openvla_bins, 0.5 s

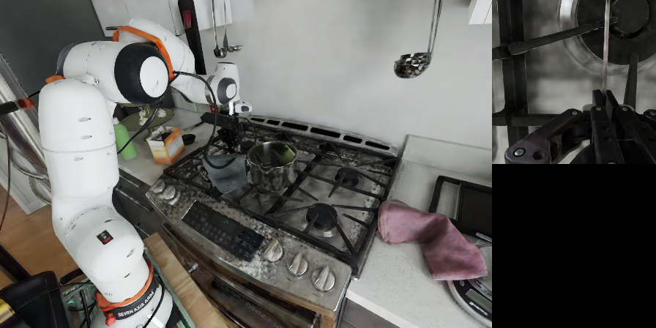R -62 -58 1023, 3 86 50, -80 -29 53, 6. Camera 583, -10 -82 -56

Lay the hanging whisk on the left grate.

129 133 132 129 128 129 0
